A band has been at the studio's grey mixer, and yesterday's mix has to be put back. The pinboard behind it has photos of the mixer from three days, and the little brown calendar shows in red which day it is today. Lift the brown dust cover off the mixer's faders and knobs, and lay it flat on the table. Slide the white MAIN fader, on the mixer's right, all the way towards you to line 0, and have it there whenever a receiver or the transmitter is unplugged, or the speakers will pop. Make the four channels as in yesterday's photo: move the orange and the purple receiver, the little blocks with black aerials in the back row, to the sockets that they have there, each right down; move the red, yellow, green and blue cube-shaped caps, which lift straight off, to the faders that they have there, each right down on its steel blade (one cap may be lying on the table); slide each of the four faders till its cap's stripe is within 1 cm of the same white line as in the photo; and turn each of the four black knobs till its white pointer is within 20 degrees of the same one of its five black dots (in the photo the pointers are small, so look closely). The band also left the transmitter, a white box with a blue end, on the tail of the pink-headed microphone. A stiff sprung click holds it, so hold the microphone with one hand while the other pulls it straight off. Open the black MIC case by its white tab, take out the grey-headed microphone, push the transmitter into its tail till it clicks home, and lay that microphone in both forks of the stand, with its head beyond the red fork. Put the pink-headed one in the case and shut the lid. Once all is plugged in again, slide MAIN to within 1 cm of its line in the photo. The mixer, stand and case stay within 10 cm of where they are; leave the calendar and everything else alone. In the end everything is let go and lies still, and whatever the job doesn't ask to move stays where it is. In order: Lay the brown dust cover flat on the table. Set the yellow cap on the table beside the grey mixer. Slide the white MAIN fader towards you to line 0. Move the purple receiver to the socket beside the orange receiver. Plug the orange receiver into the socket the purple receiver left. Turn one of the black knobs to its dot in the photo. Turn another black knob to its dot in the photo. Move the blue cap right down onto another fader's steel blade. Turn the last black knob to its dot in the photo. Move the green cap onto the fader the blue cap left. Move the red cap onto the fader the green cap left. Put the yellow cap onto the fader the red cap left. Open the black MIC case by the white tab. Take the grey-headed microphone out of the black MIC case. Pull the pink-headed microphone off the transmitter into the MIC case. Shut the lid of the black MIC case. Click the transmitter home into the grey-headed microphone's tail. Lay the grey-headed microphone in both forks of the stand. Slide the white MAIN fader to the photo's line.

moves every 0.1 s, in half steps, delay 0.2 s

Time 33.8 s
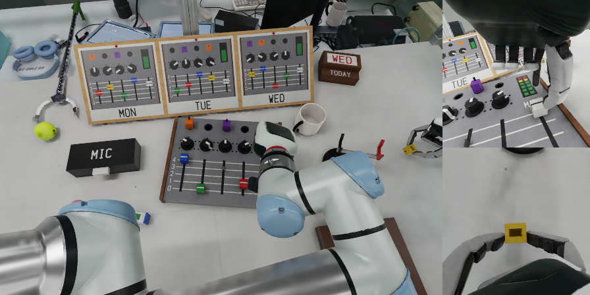C563 R657681339451586489479500598024 L536671326500600500508500600047

hold
hold
L498514499
L498526496
L498530496
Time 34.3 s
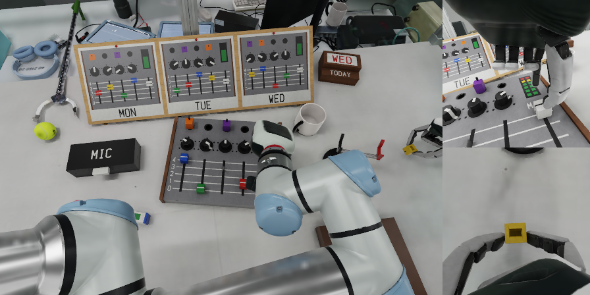C563 R657681339451586489479500598024 L535671326500600500507500600047

L499532495
L500532496
L500532496
L502526497
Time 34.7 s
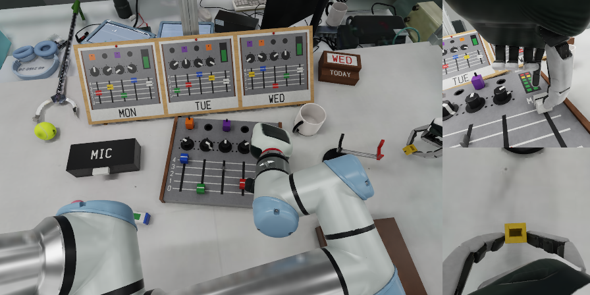C563 R657681339451586489479500598024 L535676326500600500507500600047

L502520497
L502514497
L502506497
L500504496
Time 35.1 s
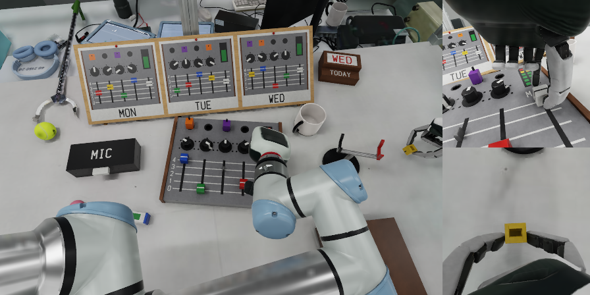C563 R657681339451586489479500598024 L535680326500600500507500600048

L500502496499500502491
L500502496499500502491
L501502498500500500483
L504498500501500498483
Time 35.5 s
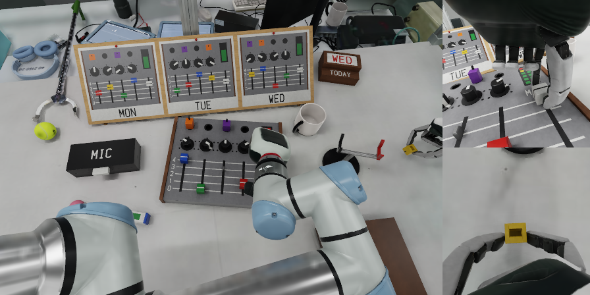C563 R657681339451586489479500598024 L535681326499600500507500600046

L503500499500500500483
L498502499499500502484
L498502499499500502486
L498500499500500500491
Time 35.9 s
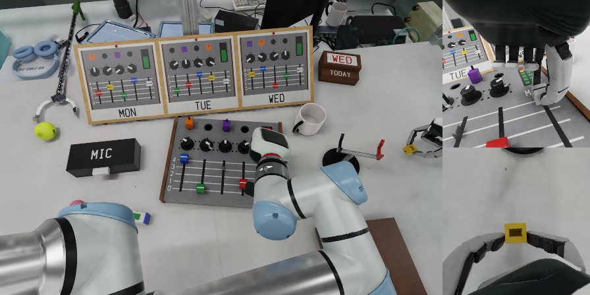C563 R657681339451586489479500598024 L535681326500600500507500600025

L500500500500500500491
L498500487500500500491
L497500477
L496500467
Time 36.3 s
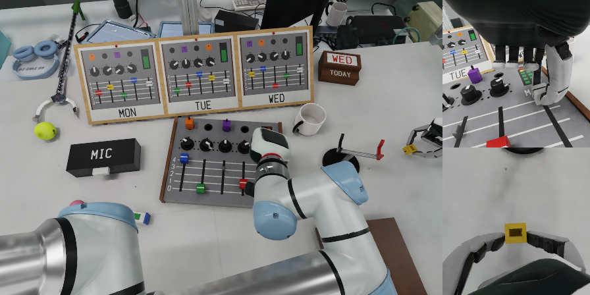C563 R657681339451586489479500598024 L535681326500600500507500600025

L497500468
L496500467
L496500467
L496500467
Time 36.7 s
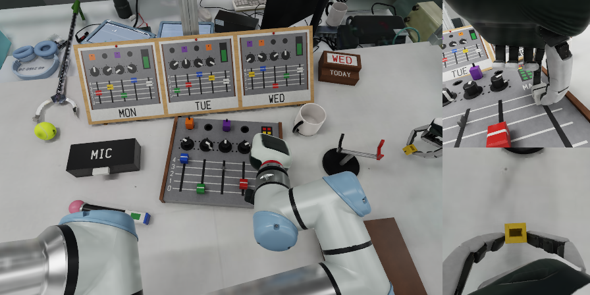C563 R657681339451586489479500598024 L535681320499600500507500600025

L496500467
L496500467
L496500467
L496500467
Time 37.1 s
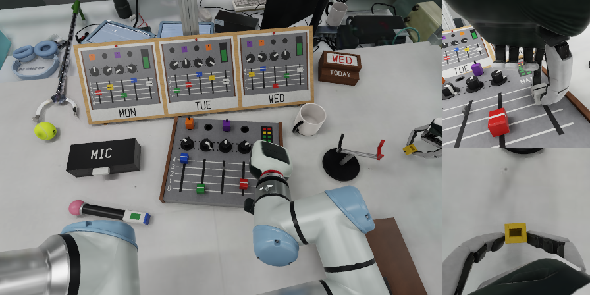C563 R657681339451586489479500598024 L535681314500600500507500600025

L497500468
L497500468
L496500467
L496500470
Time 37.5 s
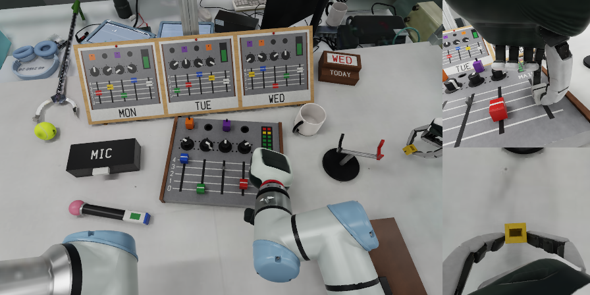C563 R657681339451586489479500598024 L534681308499600500507500600025

L497500473
L496500475
L497500477
L498500483
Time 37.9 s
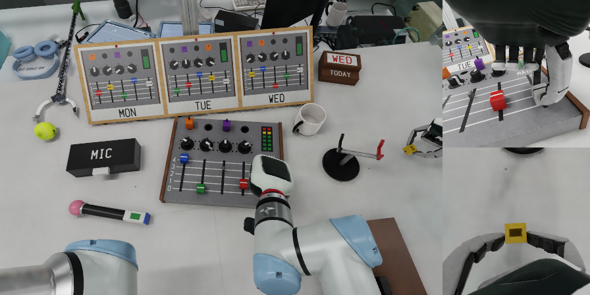C563 R657681339451586489479500598024 L534681303499600500507500600025

L500500493
hold
L500500500500500500533
L500500500500500500533
